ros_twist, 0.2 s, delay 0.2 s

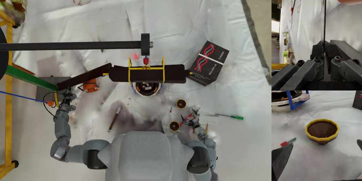R 244 -316 72, 83 41 -38, 45 -89 1, 101. L 451 632 140, 92 4 -39, -36 -27 -89, 4. Camera 127 -7 1591, 19 7 -98, 1 -100 -6

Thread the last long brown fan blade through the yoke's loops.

right_twist: {linear: {x: 0.000, y: 0.000, z: 0.000}, angular: {x: 0.00, y: 0.00, z: 0.00}}
right_gripper: {position: 0.101}
left_twist: {linear: {x: 0.052, y: -0.048, z: 0.200}, angular: {x: 0.11, y: 0.06, z: 0.19}}
left_gripper: {position: 0.000}
